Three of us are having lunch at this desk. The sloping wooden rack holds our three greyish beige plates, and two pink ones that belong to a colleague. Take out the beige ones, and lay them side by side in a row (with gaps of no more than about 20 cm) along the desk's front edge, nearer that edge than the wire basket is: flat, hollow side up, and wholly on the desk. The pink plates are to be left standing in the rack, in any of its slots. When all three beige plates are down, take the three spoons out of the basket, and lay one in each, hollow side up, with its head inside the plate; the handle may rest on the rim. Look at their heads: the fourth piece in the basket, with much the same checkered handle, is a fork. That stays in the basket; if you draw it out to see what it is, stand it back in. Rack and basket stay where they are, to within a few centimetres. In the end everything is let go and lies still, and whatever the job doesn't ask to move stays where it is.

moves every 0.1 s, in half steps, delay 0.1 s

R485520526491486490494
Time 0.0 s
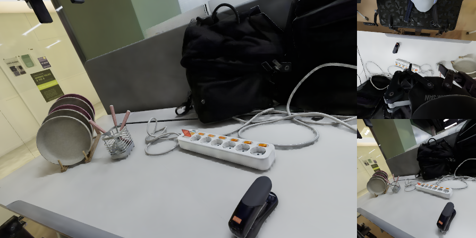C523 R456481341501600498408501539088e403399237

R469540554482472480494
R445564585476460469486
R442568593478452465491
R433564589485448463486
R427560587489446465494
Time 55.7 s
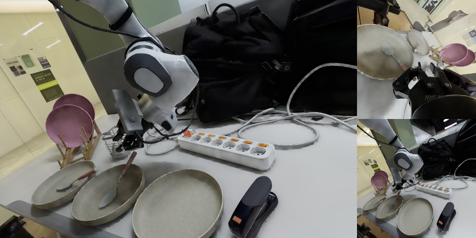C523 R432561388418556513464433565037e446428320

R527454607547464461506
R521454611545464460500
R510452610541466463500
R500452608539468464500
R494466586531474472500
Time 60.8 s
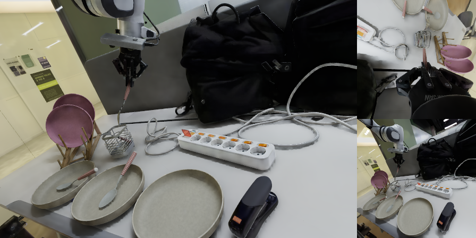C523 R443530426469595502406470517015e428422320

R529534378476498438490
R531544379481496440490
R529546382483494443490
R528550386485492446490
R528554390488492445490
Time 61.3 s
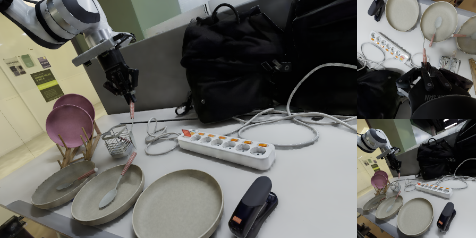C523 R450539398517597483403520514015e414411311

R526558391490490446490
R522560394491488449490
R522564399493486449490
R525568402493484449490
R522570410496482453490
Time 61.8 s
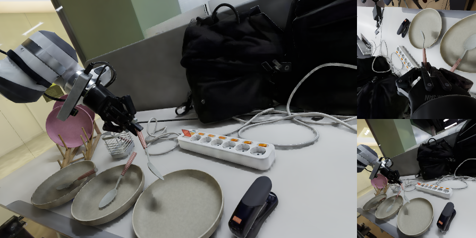C523 R457557366565573478426567499015e400415311

R518570419496480457490
R511564453499482471490
R506562481502486484490
R502546505502494496490
R504538502
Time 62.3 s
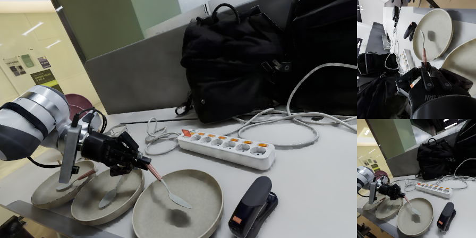C523 R459572354583555487444582489015e384428318

R498522504
R499514502
R496508498502500501522
R498506499502500501522
R498504499500500500522
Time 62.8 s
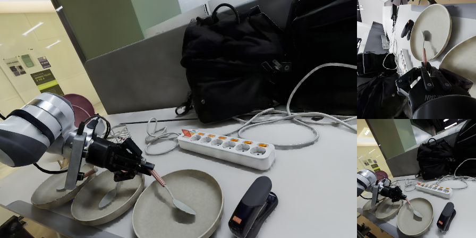C523 R460576354582555487443582489023e383432321

R500502500500498500514
R499502502500498500505
hold
hold
hold
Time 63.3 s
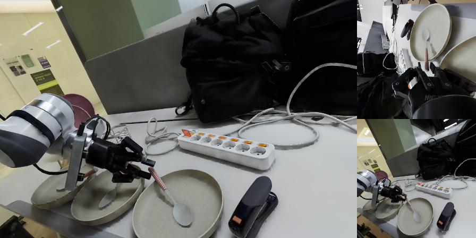C523 R460576354582555487444582489037e383431321

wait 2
R472482504
R447464508
R441432506500502500516
R457416499498502499516
R484418496497502501533
R498426495497502501524
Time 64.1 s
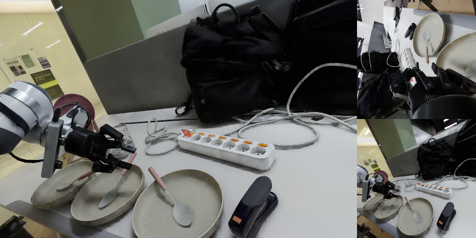C523 R449561357582555488444582489055e386420311

R502436494498500499533
R499438497500500500524
R499462497500500500515
R502486496498500499506
R503504497
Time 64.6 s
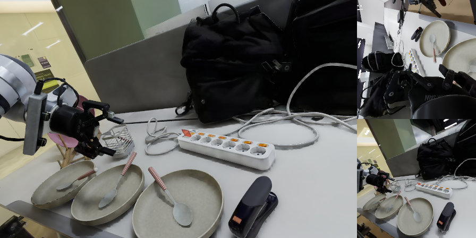C523 R449549356582555487443582489088e392410303

hold
hold
hold
hold
hold
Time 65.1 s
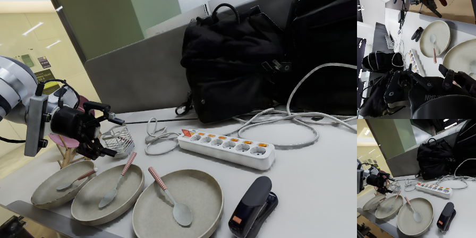C523 R449550356583555487444582489088e392411303

hold
hold
hold
hold
hold
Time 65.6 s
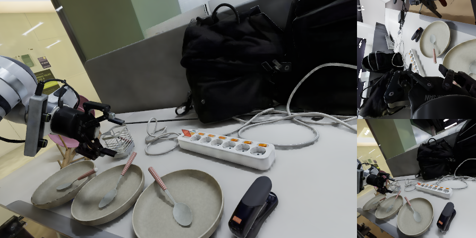C523 R449549356583555487444582489088e392411303

hold
hold
hold
hold
hold
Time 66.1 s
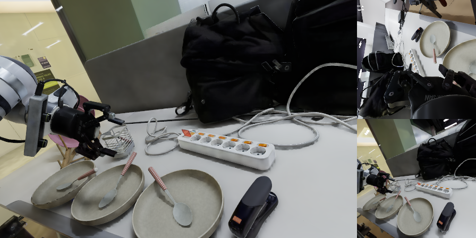C523 R449549356583555487444582489088e392411303

done
